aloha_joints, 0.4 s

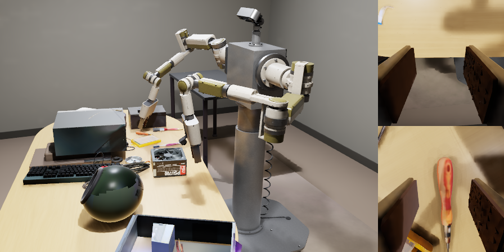R joints -22 14 -107 55 66 80, 433 -557 64, 28 -24 -93, -63 -78 1, 41. L joints -2 47 -104 -99 98 -51, 417 317 224, -16 4 -99, -17 -98 -1, 40. Camera 944 1677 888, -32 -88 -34, -94 34 0
[-0.043, 0.812, -1.816, -1.733, 1.705, -0.896, 0.47, -0.385, 0.247, -1.865, 0.966, 1.156, 1.398, 0.49]

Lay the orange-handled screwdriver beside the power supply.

[-0.043, 0.814, -1.821, -1.734, 1.704, -0.906, 0.47, -0.461, 0.275, -1.794, 0.928, 1.061, 1.364, 0.34]
